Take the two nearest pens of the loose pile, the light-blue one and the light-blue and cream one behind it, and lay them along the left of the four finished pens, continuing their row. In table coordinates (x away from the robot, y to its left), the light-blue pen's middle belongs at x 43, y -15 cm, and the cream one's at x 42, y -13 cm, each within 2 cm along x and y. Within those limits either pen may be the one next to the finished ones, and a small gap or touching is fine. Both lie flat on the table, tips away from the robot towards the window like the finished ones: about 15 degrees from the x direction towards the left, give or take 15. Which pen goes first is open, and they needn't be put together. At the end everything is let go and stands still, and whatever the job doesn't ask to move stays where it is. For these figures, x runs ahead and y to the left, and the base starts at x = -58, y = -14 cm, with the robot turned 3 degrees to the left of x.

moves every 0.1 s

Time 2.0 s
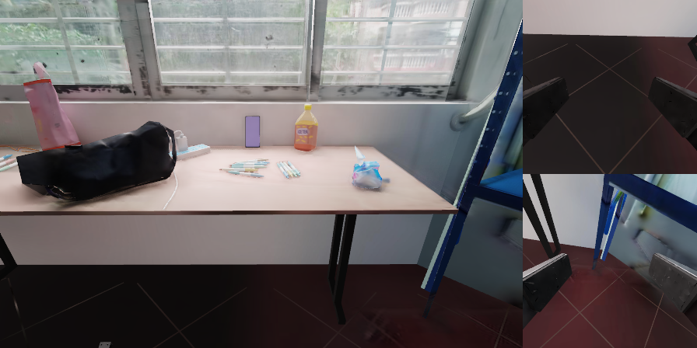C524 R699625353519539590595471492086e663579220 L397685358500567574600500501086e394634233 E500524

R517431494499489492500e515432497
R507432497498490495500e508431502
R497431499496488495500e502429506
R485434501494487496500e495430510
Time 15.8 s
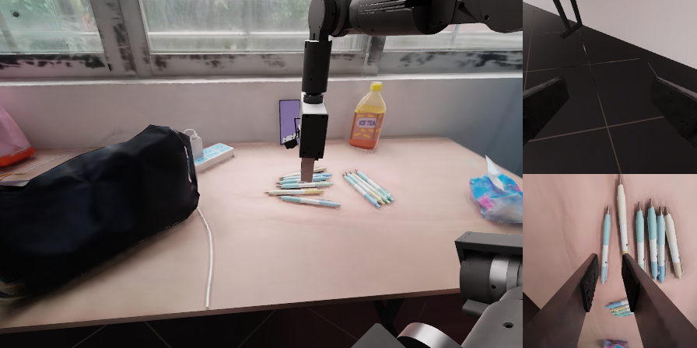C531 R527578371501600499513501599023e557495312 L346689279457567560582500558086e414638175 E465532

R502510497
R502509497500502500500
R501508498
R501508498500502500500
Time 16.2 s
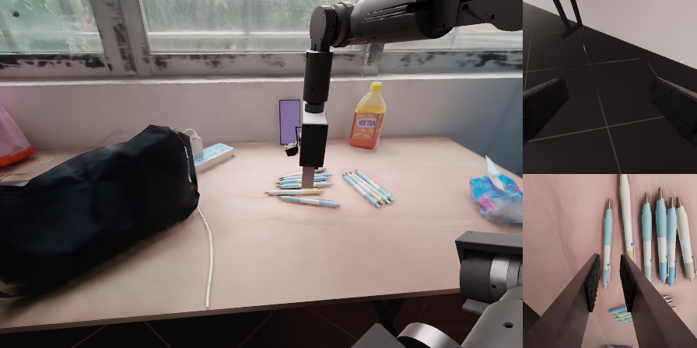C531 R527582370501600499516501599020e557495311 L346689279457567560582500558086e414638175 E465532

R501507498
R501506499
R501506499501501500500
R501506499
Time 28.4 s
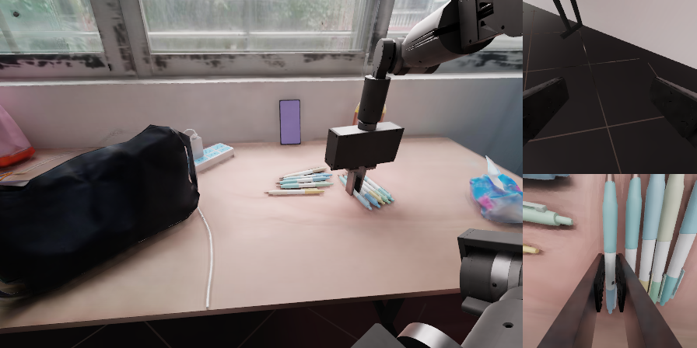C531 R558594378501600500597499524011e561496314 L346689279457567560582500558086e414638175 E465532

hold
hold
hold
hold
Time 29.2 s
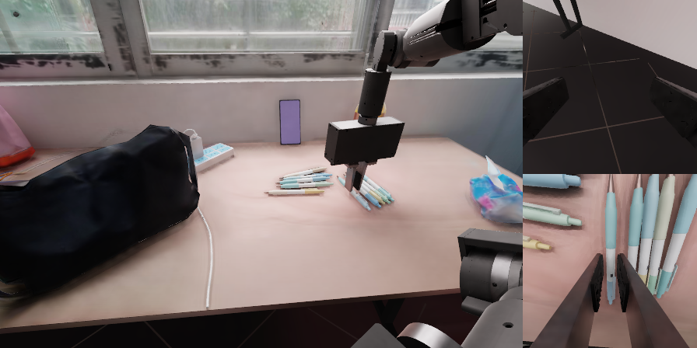C531 R557590378500600500596500526013e561495313 L346689279457567560582500558086e414638175 E465532

R487487499499486500500
R485492500499485500506
R487496500500486500506
R491499500500491499500
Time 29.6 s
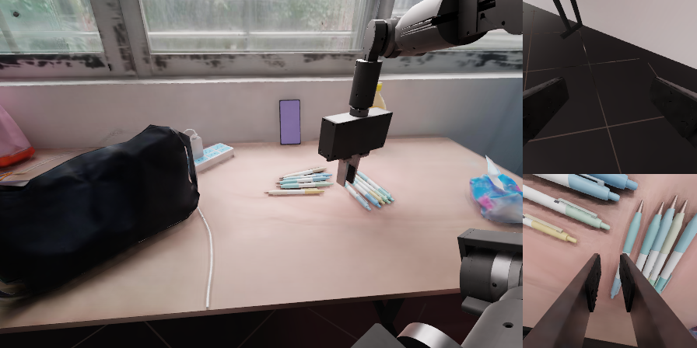C531 R552587378500600499589500545019e561495313 L346689279457567560582500558086e414638175 E465532

R491499500500490500500
R488498499500487500500
R490498499500491500500
R491499500500490500500
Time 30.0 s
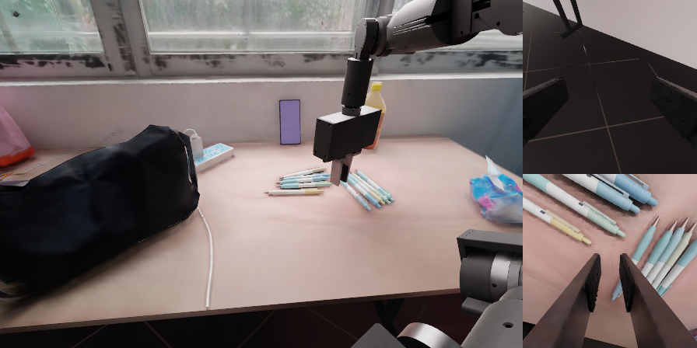C531 R548586378500600499581500559019e560495313 L346689279457567560582500558086e414638175 E465532

R488499500500486500500
R491500500500490500500
R491500500500491500500
R487499500500487500500
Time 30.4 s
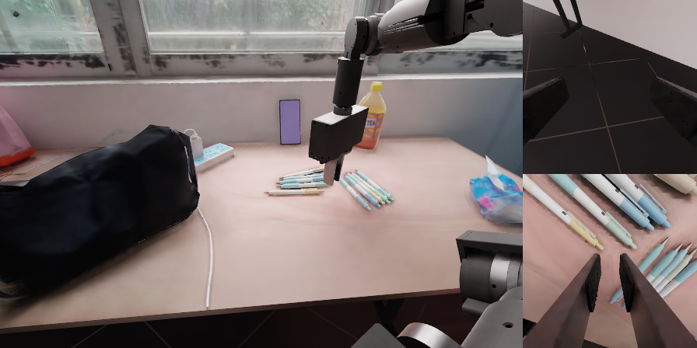C531 R543585378500600500569500572019e560496314 L346689279457567560582500558086e414638175 E465532

R491499499500490500500
R491500499500491500500
R488500500500487500500
R491500500500490500500
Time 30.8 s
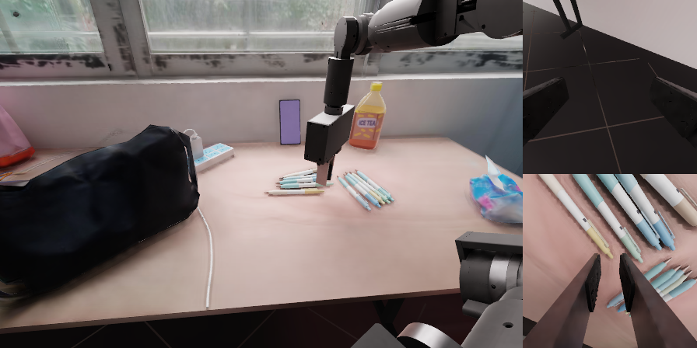C531 R539585378500600500556500583019e559496315 L346689279457567560582500558086e414638175 E465532

R491500500500491500500
R487500500500487500500
R491501499500491499500
R491501499500490499500
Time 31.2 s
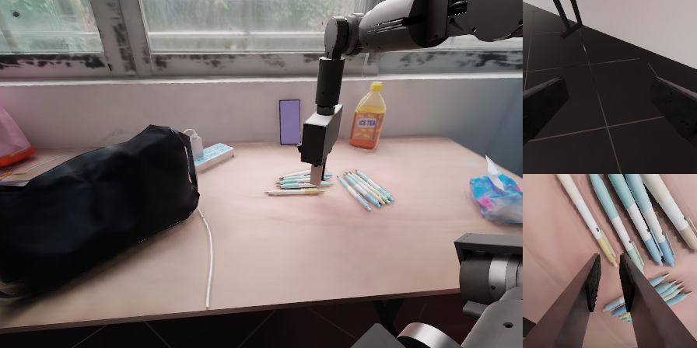C531 R534585378501600500543500590019e557497316 L346689279457567560582500558086e414638175 E465532

R488501500500487500500
R491500500500491500500
R492501500500491500500
R490501500500489500500
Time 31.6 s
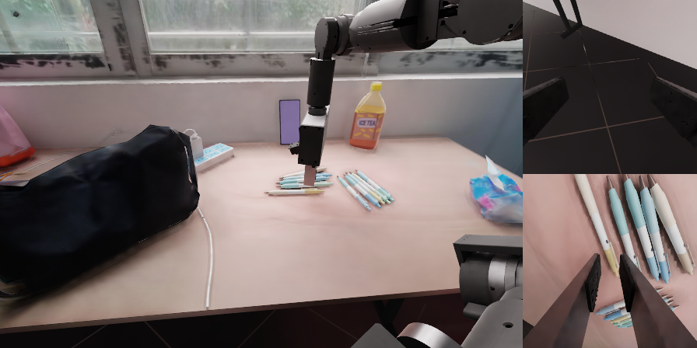C531 R530586378501600500528500596019e556498317 L346689279457567560582500558086e414638175 E465532

R490501500500490500500
R495501500500495500500
R495501499500495500500
R493501499500493500500
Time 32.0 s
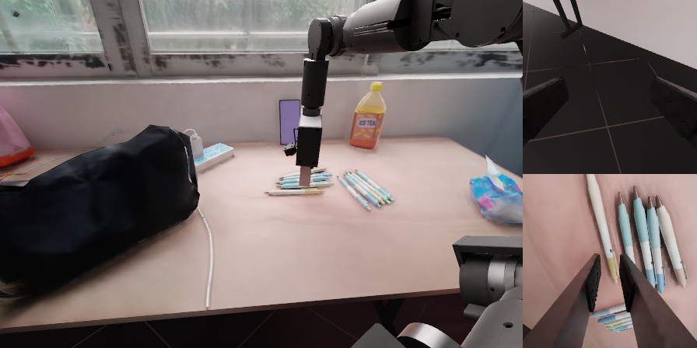C531 R527586378501600500518500598019e555498318 L346689279457567560582500558086e414638175 E465532

R493501500500493500500
R494502500500493500500
R495501500500495500500
R496502500500496500500
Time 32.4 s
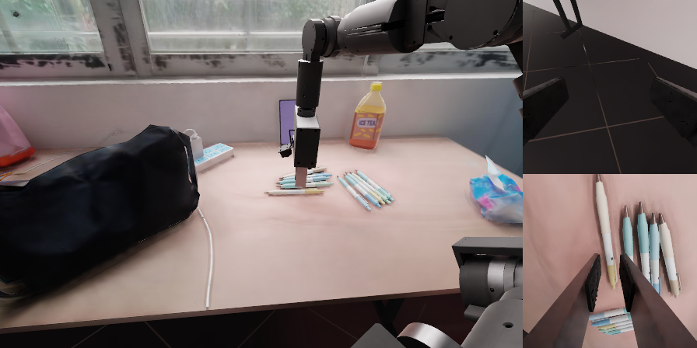C531 R525586378500600500509500600019e555499318 L346689279457567560582500558086e414638175 E465532

R496502500500495500500
R496502500500496500500
R497502500500497500500
R497502500500497500500
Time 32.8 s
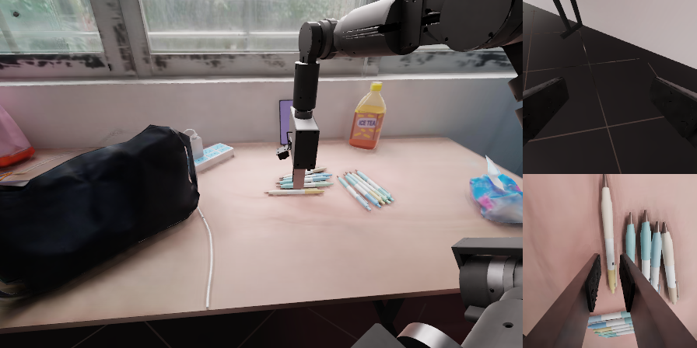C531 R523587377500600499503501600019e554499319 L346689279457567560582500558086e414638175 E465532

R497502500500497500500
R498502500500497499500
R498502500500497499500
R498502500
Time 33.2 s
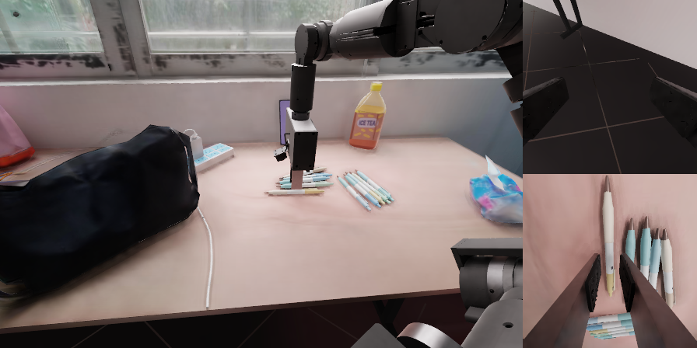C531 R522588378501600499499501600019e553500319 L346689279457567560582500558086e414638175 E465532

R498501500500498500500
R498501500
R499502500
R500503500
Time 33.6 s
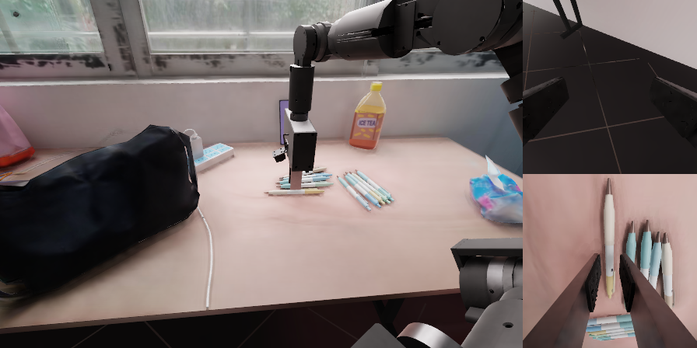C531 R521589378501600499497501600019e553500320 L346689279457567560582500558086e414638175 E465532

R500503500
R500503500
R500503500
hold
